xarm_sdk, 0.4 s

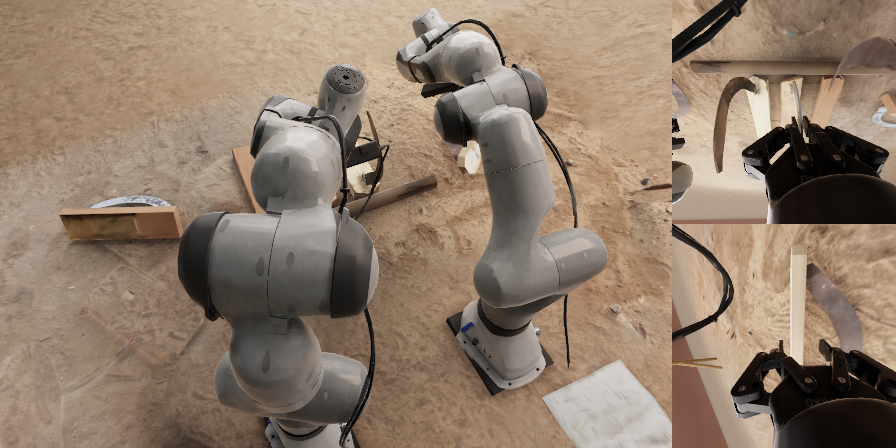R 563 -558 89, -57 -32 -75, 62 42 -66, 64. L 491 -32 256, 31 -1 -95, 4 100 0, 16. Camera -182 255 1132, 47 -22 -86, -42 -91 0
right.set_servo_cartesian([563.0, -558.1, 88.7, -138.9, -2.5, 122.0])
right.set_gripper_position(621)
left.set_servo_cartesian([490.6, -32.2, 256.4, -180.0, 18.4, 177.6])
left.set_gripper_position(151)

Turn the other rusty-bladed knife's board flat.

right.set_servo_cartesian([546.5, -587.8, 58.2, -141.5, 5.9, 129.2])
right.set_gripper_position(583)
left.set_servo_cartesian([482.5, -30.7, 277.5, -179.4, 18.2, 177.8])
left.set_gripper_position(367)
